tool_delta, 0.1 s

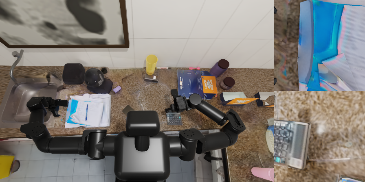R 276 1147 298, 0 100 0, 99 0 17, 107. L -652 1175 323, 0 100 0, 4 0 -100, 100. Camera 1255, -1 92 38, 100 1 0

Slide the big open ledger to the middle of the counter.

R506466498500500493499 L513498518500500502499
